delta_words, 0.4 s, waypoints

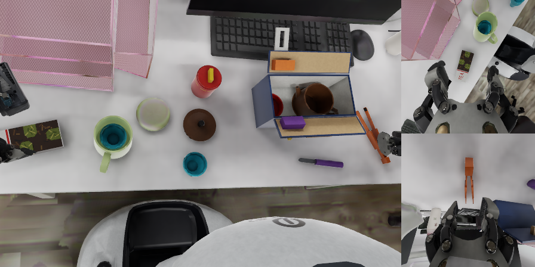R 710 798 194, -17 91 38, -91 0 -40, 51. L -169 659 141, 49 82 31, 54 0 -84, 88. Camera 851, 23 95 22, 97 -24 0

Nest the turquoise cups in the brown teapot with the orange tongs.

R left 3 down 32 away 5 close 1 L right 0 tipaway 0 open 1
